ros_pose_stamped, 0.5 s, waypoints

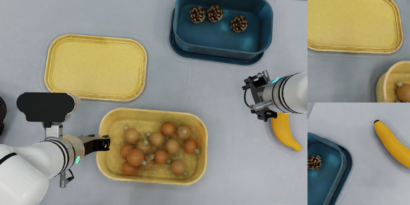R 350 -216 167, 24 0 -97, -91 -34 -23, 44. L 279 104 89, 29 -24 -93, -8 -97 23, 25. Camera 154 15 857, 26 -4 -96, -1 -100 4
right_pose: {position: {x: 0.3496, y: -0.2160, z: 0.1672}, orientation: {x: -0.814, y: 0.568, z: -0.099, w: 0.070}}
right_gripper: {position: 0.0439}
left_pose: {position: {x: 0.2788, y: 0.1038, z: 0.0894}, orientation: {x: 0.981, y: -0.022, z: 0.151, w: 0.120}}
left_gripper: {position: 0.0250}

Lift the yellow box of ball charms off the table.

right_pose: {position: {x: 0.3490, y: -0.2151, z: 0.1671}, orientation: {x: -0.814, y: 0.569, z: -0.099, w: 0.070}}
right_gripper: {position: 0.0431}
left_pose: {position: {x: 0.2758, y: 0.0987, z: 0.0502}, orientation: {x: 0.982, y: -0.020, z: 0.149, w: 0.119}}
left_gripper: {position: 0.0000}
